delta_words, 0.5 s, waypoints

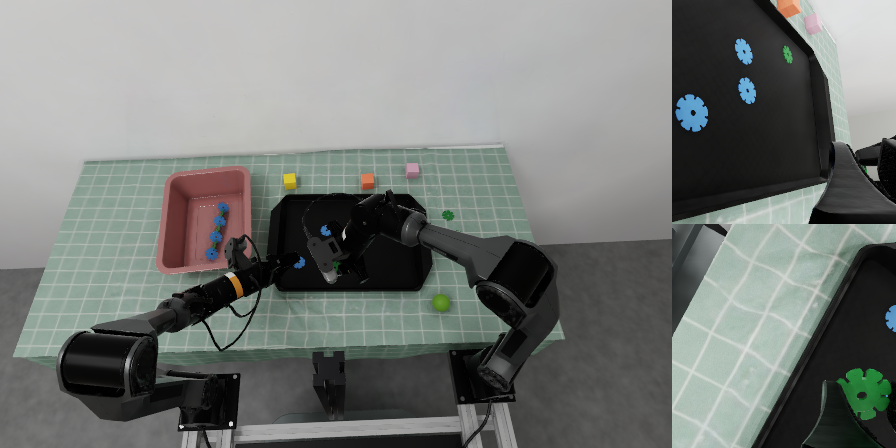R -8 798 346, -30 95 -4, -47 -11 88, 31. L -111 787 355, 73 36 58, 48 -88 -6, 22. Camera 932, -1 87 49, 100 1 0

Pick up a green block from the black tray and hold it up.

R left 2 up 3 away 1 tipleft 1 close 7 L right 48 down 8 near 34 tipnear 7 cw 5 tipright 9 close 4
